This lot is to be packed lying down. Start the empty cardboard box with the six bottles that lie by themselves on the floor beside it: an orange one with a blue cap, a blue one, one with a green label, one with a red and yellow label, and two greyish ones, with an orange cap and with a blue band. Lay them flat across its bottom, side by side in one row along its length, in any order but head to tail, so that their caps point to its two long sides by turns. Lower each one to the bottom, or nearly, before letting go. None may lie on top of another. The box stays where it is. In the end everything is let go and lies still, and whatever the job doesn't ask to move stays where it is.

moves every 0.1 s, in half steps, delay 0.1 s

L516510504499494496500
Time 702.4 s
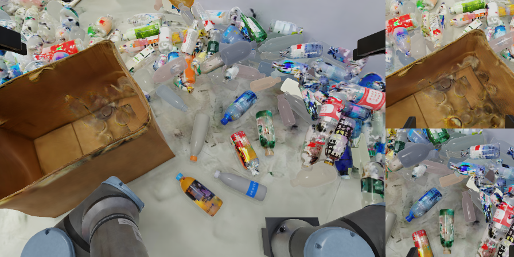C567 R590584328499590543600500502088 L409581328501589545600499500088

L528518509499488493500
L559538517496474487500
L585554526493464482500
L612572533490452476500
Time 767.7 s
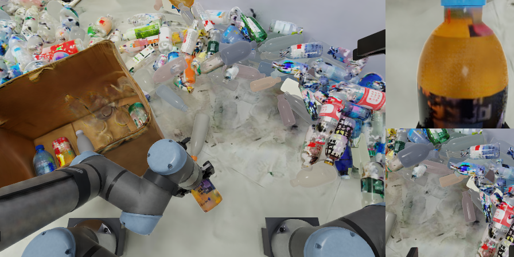C567 R590584328499590543600500502087 L505681280525597495582481553066

L447318563516556499490
L442316569514556497490
L430316580511554497490
L423316587511554497490
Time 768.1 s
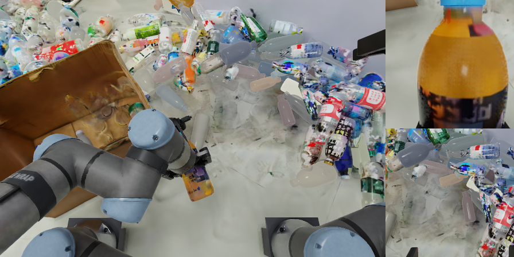C567 R590584328499590543600500502087 L500660288525597496592477531066

L409322599507548496490
L399328606506544494490
L382342614501534496490
L369356621497524494490
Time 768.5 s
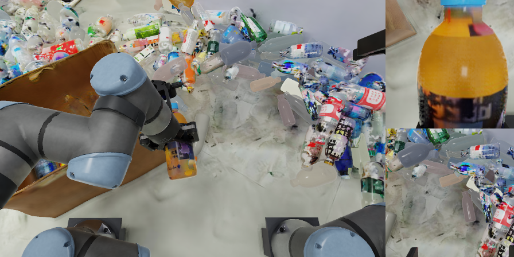C567 R590584328499590543600500502087 L490638300526596494596475511066

L350384627493510496490
L337408631487498496490
L327444629484486496490
L323472625482478499490
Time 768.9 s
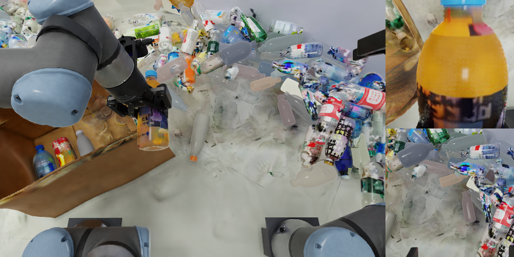C567 R590584328499590543600500502087 L473623315527596490596473505066

L335502607483476500490
L351522591484474501490
L382532566487478501490
L409534548490482501490
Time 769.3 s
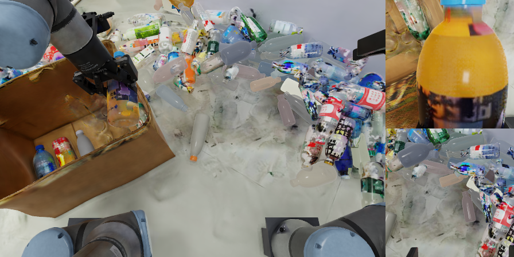C567 R590584328499590543600500502087 L453622329529595486595474516066

L440526531494488500490
L463516520497494500490
L479508510
L489504506
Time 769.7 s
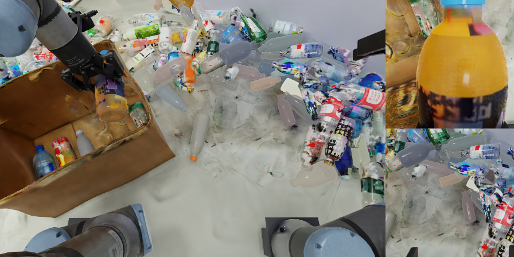C567 R590584328499590543600500502087 L445626333529594485594475523066

L494502503
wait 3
L480516506499494501490
L465532513499488504490
L443576520497478506490
